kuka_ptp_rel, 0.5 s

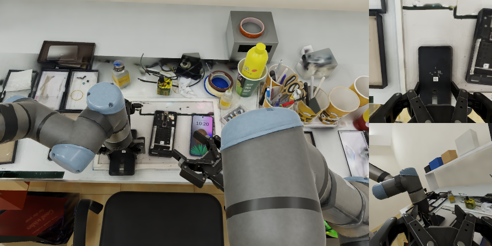R joints -1 -136 -150 106 51 20, 308 -51 198, 64 77 0, 72 -60 -34, 88. L joints -117 -105 -125 -40 90 -28, 349 122 17, 0 1 -100, 1 -100 -1, 75. Camera -15 -19 856, 50 -5 -87, -2 -100 4

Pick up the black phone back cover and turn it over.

L: PTP_REL {A1 -0.04, A2 0.16, A3 0.13, A4 -0.29, A5 0.00, A6 -0.04}
L: GRIP(34.5)
